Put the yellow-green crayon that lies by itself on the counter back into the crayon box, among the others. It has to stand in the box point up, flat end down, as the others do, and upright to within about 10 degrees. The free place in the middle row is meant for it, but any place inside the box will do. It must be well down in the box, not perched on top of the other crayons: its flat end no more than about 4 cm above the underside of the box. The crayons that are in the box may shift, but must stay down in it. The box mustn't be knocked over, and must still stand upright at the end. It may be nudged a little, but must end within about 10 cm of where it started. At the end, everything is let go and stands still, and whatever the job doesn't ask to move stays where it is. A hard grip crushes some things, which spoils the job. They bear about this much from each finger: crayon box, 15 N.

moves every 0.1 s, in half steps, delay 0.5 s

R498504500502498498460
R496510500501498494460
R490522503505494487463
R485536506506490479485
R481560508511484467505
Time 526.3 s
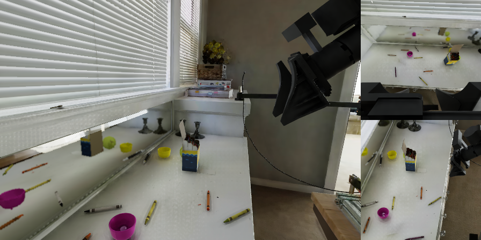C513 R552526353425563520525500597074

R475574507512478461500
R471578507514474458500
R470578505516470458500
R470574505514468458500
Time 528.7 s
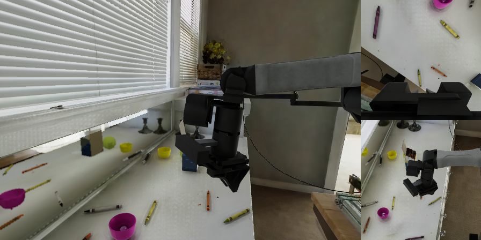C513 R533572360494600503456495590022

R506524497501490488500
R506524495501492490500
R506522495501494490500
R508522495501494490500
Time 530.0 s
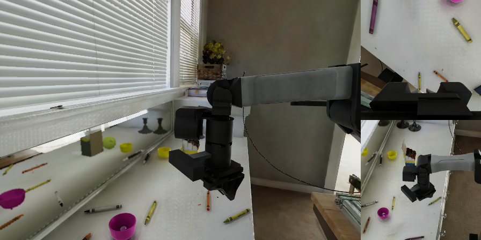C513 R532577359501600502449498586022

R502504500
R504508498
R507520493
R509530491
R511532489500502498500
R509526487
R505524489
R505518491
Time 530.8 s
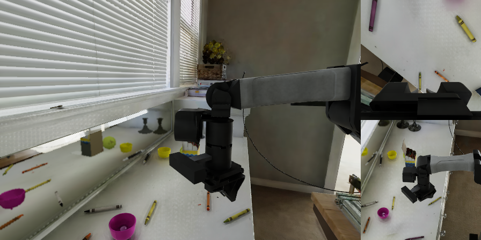C513 R532579359503600502448499586022

R503508494
R503504494
R501504494
R501504494
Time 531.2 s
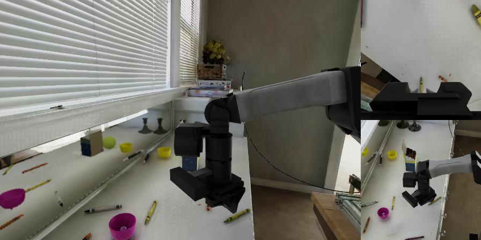C513 R534587358505600502448501585022

R502498496
R502498496
R501502494
R501500494
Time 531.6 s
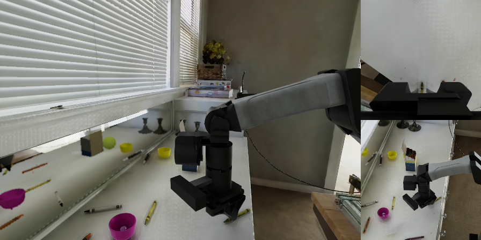C513 R534591358505600502448501585022

R501502494
R502500496
R501500494
R501500494
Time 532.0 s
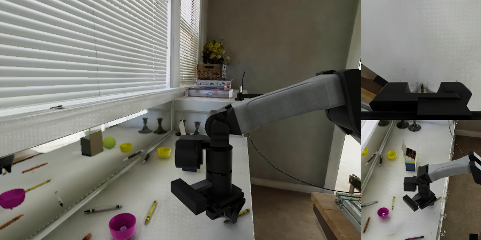C513 R534593358505600502448501585022

R501500494
R501500494
R501500494
R502500496
R502500496
R502500496
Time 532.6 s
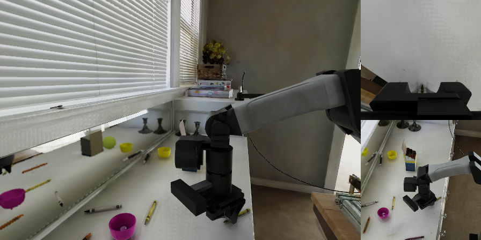C513 R534593358505600503448500585022

R502500496
hold
hold
hold
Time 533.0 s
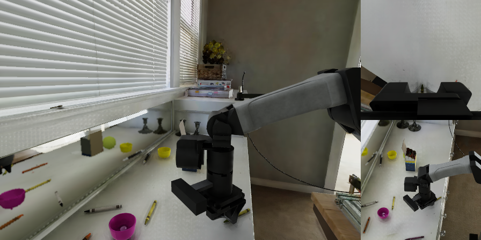C513 R534593358504600503449499586022

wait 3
R502500498498500498477
R502500498498500498477
R496502504500500500492
R497500508502500500495
R497500508502500500495
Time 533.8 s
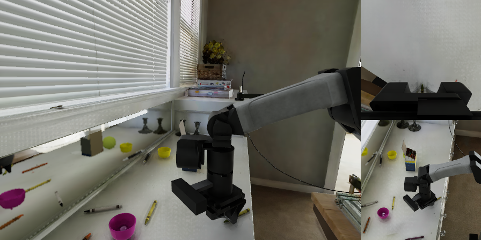C513 R534593358504600503449499586022

R497500508502500500495
R497486510502502504495
R495472511503504506495
R492444523503510514495
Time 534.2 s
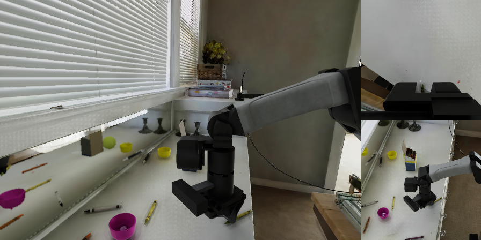C513 R534592356504600502449501586005

R486416536505516524495
R478392557506524538495
R471374569509530547495
R472376573509534549495
R477392571507534546495
R483412568505534544495
R487420566504534542495
R497426563502532540495
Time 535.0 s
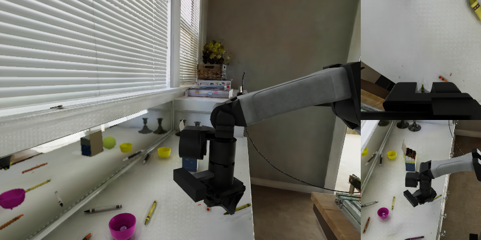C513 R533584363494600504457494590005

R498428559502532540495
R500432556502530540495
R500436556500530538495
R502438554500530538495
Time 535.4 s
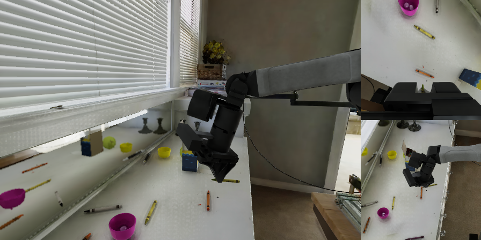C513 R527572375471595512476481595005

R502440554500530540495
R504440554500530540495
R504442552500530540495
R504442552501528542495
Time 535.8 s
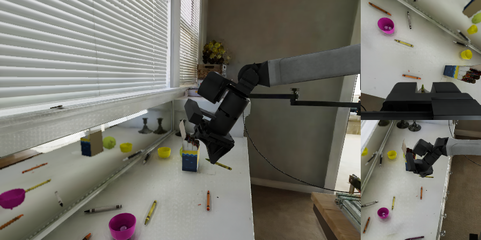C513 R524564385453586520496475597005

R505444550501528542495
R505446550501526542495
R505448550501526542495
R507450550499526542495
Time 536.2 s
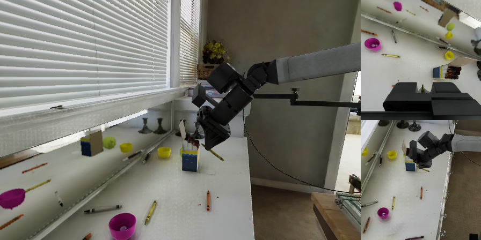C513 R521558394440575529514474596005

R509452549499524542495
R509452549501524542495
R507450550501524542495
R507452550502522542495
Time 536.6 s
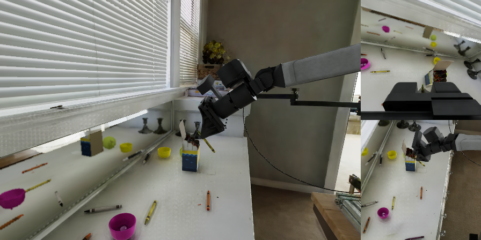C513 R517551405428555541535477591005

R508454553503524544495
R510466555502522538495
R510480557499520532495
R505494562497518525495
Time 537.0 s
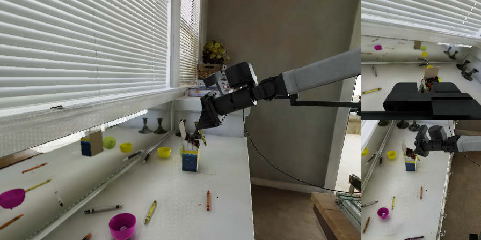C513 R515546414421536550549485586005

R503510564494514519495
R497510567495512513495
R493486565499510512495
R493462549503506512495
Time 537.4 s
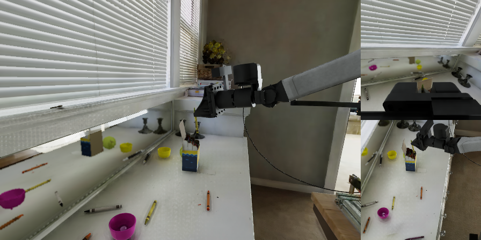C513 R513534422420511559558494581005

R494464541503504512495
R494478535503502508495
R495492531503502506495
R496504523
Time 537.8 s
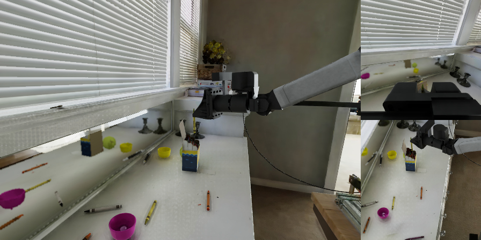C513 R513539430422509562562500578005

R498502516
R500500514
R501502512
R503510512
